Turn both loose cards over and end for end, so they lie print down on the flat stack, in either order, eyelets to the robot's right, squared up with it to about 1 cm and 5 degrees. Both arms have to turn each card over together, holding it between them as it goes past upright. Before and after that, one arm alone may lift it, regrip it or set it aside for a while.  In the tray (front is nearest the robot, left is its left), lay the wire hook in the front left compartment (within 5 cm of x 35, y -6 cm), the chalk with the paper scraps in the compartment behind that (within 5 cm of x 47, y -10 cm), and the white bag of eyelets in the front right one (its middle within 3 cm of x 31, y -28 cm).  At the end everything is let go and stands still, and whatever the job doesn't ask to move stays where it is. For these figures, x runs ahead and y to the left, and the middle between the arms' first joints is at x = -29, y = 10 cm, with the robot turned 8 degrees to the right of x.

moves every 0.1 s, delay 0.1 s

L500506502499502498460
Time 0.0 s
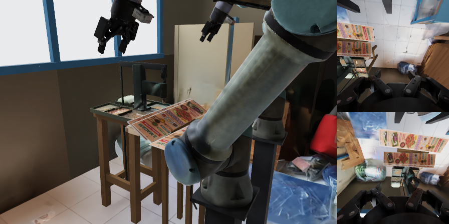C517 R547511595458587527447501415088 L455517450460589524447499415087

L500511504497504496460
L501521508494507493460
L501527510493508491468
L503540513491512486483
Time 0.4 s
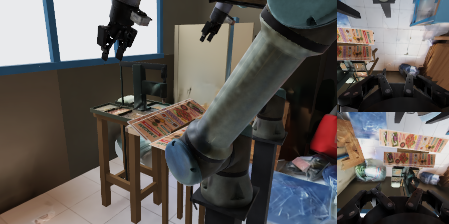C517 R547511595458587527447501415088 L456524453469593521441498419047

L504549514490515482493
L508558516491519477500
L509561515493520475500
L512563514496519472500
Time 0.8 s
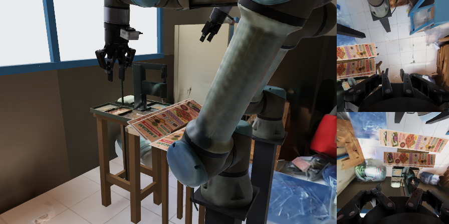C517 R547511595458587527447501415088 L458543458499599514425508434039

L513561512498518471500
L514558511502516470500
L515556510504515470500
L514553510508511469500
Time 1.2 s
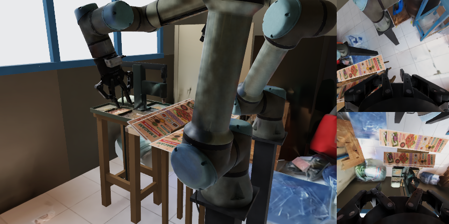C517 R547511595458587527447501415088 L464565462538592510421538451039

L514551510511509469500
L511548510515505470500
L510548511517503471500
L508548512519498472500
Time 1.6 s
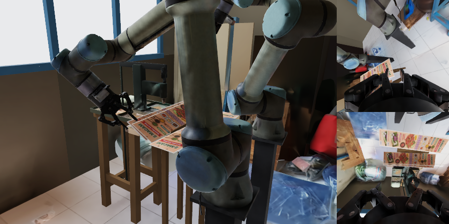C517 R547511595458587527447501415088 L469584466571568519439572467039

L507548514520495473500
L512545516518492479500
L517543519516491483500
L527532519509494491500
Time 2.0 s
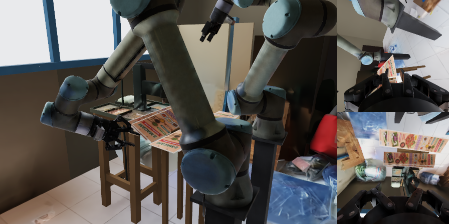C517 R547511595458587527447501415088 L473600472584539538465592483039

L532523518504497496500
L529512513
L520507509
L508502504
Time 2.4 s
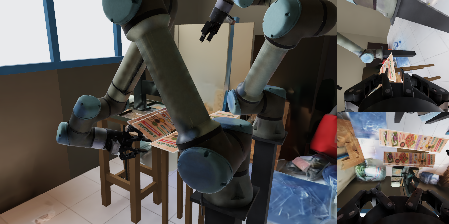C517 R547511595458587527447501415088 L483607477584534541469594485039

L503500501
hold
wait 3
L501501501501500498500
L503502502502500496500
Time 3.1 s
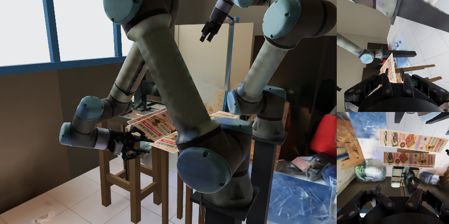C517 R547511595458587527447501415088 L484607477585534541470594485039

L507505504505500490500
L510506504507500486500
L515509507509500481500
L518509508510500479500
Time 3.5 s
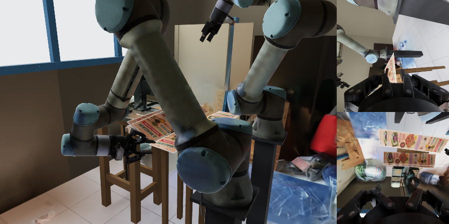C517 R547511595458587527447501415088 L487608478589517543485599493039

L523508511508500484500
L526505513505500491500
L523502511501500498460
L517501508500500499460
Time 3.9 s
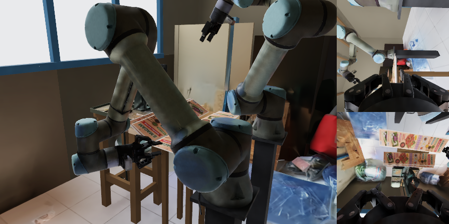C517 R547511595458587527447501415088 L496610483590500544500600500039

L508501504500500500461
L504500502500500500475
L501500500500500500491
hold
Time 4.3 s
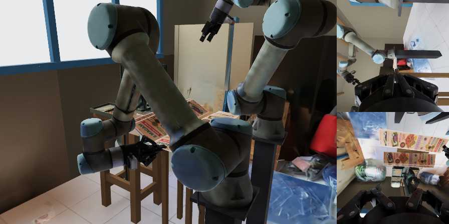C517 R547511595458587527447501415088 L498610484590500544500600500002

hold
hold
R498500498497502500460 L500494500
R496500497495504500460 L500488500
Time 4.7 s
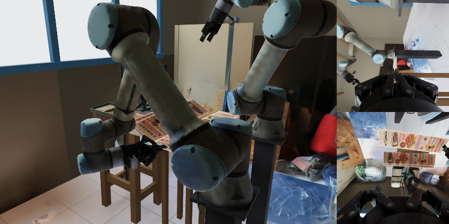C517 R547511595458587527446500416087 L498610484590500544500600500002

R493499493489508500460 L500470500
R491499491486511500471 L501457500
R487498486481516499486 L498438499503500504497
R485499483478519497494 L495429499505499508497
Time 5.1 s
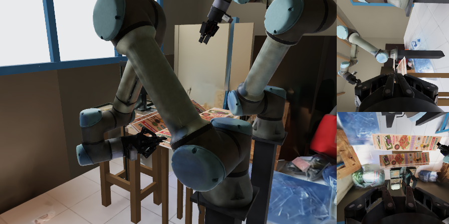C517 R544511591461591517436487425041 L498596484590501544499600501002

R483499480476522494500 L490423497511498515497
R483499480476523492500 L487423496514498519497
R483499478478524489500 L485428495517498523497
R483499478479524488500 L484431495517497524497
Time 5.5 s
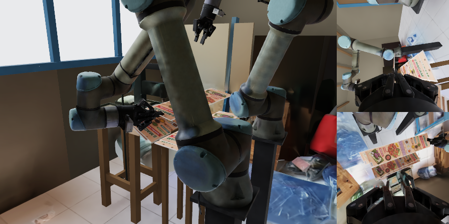C517 R538511584472596498416475453040 L493568483587513547477596516002

R483499476482525485500 L485442495516497522497
R484499476483525483500 L486449496514498519497
R485499474486524481500 L489461497510498515497
R486499474487524480500 L491467498509498512497
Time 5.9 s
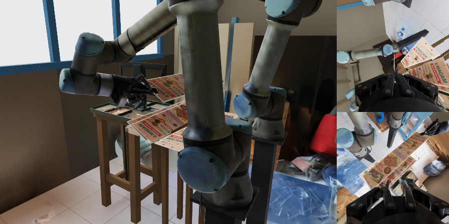C517 R532510575489598483402487487040 L488549481581525553454583532002

R486498473491524478500 L495479498506499508497
R486498473493524476500 L496486499504500505497
R487498472497523475500 L499494499
R487499472499522474500 L499497500
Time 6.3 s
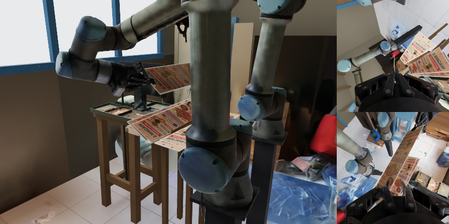C517 R527509565511596473403516517040 L487543481578528555447577536002

R486501471502521474500
R485503471504520473500
R481512471506517477500
R477519471507514480500
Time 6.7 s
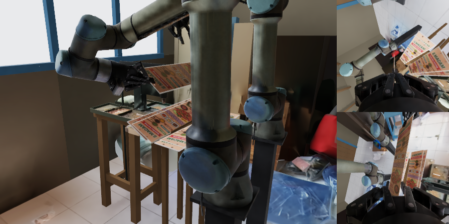C517 R521510554535589471421544541040 L487543481578528555447577536002

R476528476505508489500
R477531482502503495500
R483526489
R488519492
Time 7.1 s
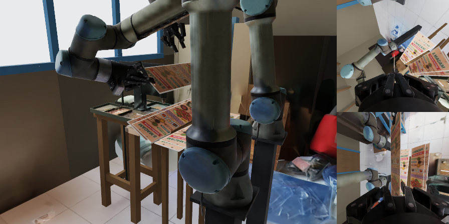C517 R513521547541587472428550548040 L487543481578528555447577536002

R495508496
R498504499
hold
hold
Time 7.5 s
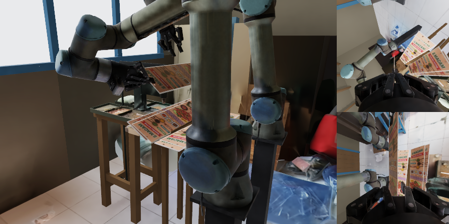C517 R512523546542586472428550548040 L487543481578528555447577536002

R500503500499500498500
R500505500497500496500
R501511500493500491500
R501515500490500487500
R503522499487500483500
R504524498486500482500
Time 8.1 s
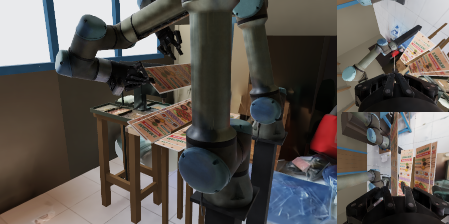C517 R512528546554576463437565542040 L487543481578528555447577536002

R510525494490500487500
R515524491494500492500
R516519490498500497460
R511512492499500499460
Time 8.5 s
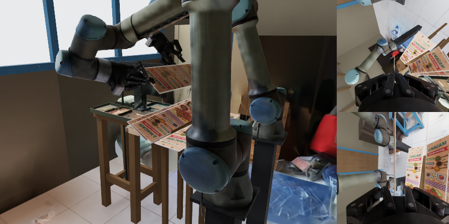C517 R517537543563564456447577534039 L487543481578528555447577536002

R505505496500500500462
R502502498500500500478
R501500499500500500493
hold
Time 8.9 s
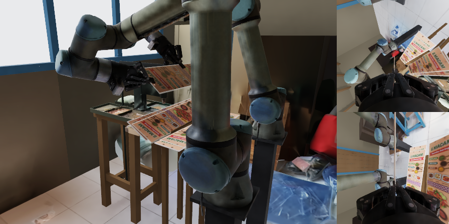C517 R518538542563564455446577534003 L487543481578528555447577536002

hold
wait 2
R499498500501500502498 L499499500501500502497
R498496500502500504498 L498498501502500503497
R497492500505500508498 L496495502505500508497
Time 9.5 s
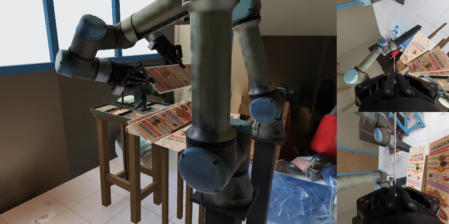C517 R518538542562565456445576535003 L486542481578529556446575537002

R496490501507500510498 L494494502507500510497
R494485501511500515498 L491490503511500516497
R493482501513500518498 L489489504513500518497
R493478501516500523498 L487486506516500523497
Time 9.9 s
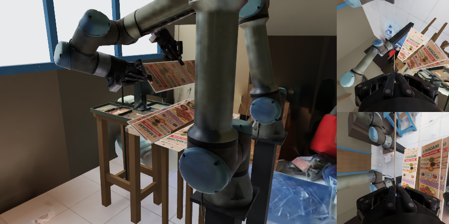C517 R516533543549580465433560544003 L484539482572535560434560545002

R493477501516500524498 L486485506517500524497
R493478501517500525498 L485484506517500525497
R493479500517500525498 L485484506517500525497
R494480500517500525498 L485484506517500525497
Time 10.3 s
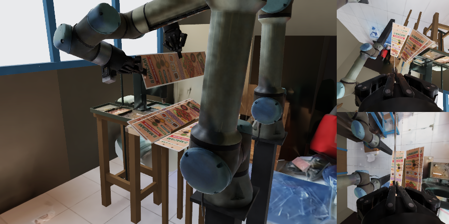C517 R513525543521597485419526553003 L478534484560542568420526555002

R494480500517500525498 L486484506517501525497
R494482500517500525498 L486484506517501524497
R494483500517501525498 L485484506517501525497
R495484500517501525498 L485484506517500525497
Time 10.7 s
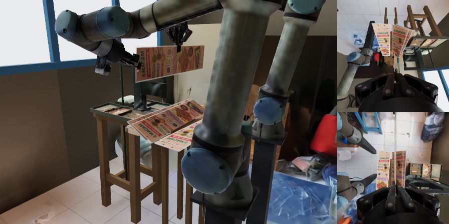C517 R511518543489599507417487555003 L473528487547543577419487557002

R495485500517501524498 L485484507517500525497
R494486500517500525498 L485484507517500525497
R494487500516500525498 L485484506517501525497
R494489500515500523498 L486485506516501523497
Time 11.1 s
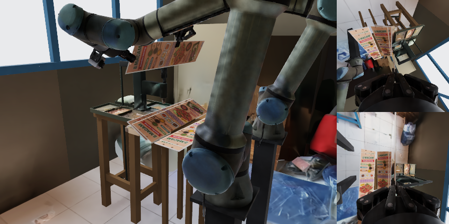C517 R509512543459587527428450548003 L467521489534538586429450550002

R494491501514500521498 L486486506514501521497
R494493501512500517498 L488489505511500517497
R496495501510500515498 L491491504509500514497
R497497500507501509498 L494496502506500509497
